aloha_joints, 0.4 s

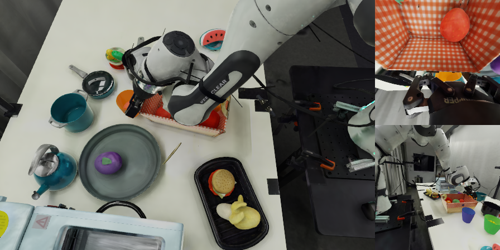R joints 2 47 -7 -103 6 180 2, 758 -70 65, 49 -9 -86, 17 99 -1, 88. Camera 551 354 739, 3 -46 -89, -100 -6 0
[0.034, 0.819, -0.114, -1.794, 0.111, 3.143, 0.039, 1.00]

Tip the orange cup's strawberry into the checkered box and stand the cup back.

[0.025, 0.861, -0.105, -1.750, 0.111, 3.171, 0.040, 1.00]
